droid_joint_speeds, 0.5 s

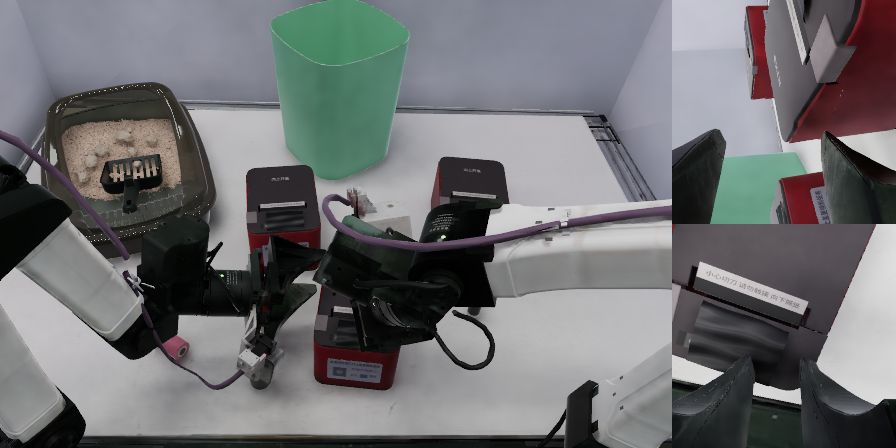R joints 71 77 53 -47 29 53, 143 -71 113, 56 11 -82, 22 -97 2, 30. L joints -39 91 16 59 43 96, 228 13 114, 13 -97 -21, -12 19 -97, 59. Camera -243 3 699, 69 -2 -72, -1 -100 2

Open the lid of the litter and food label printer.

[0.00, 0.00, -0.01, -0.01, -0.02, -0.01, 0.67, 0.01, 0.00, 0.00, 0.00, 0.01, 0.00, 0.35]
